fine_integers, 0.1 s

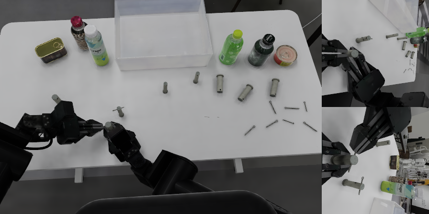R 397 175 27, 70 58 -42, 64 -77 0, 19. L 390 211 59, 22 -74 -64, -96 -29 0, 3. Camera 143 11 846, 38 0 -93, 1 -100 0
39731,17530,2717,-22334,-8110,-14349,1940,38958,21108,5915,19700,-14671,9270,329

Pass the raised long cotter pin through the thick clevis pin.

39730,17531,2717,-22334,-8110,-14349,0,38961,21063,5915,19718,-14682,9260,0
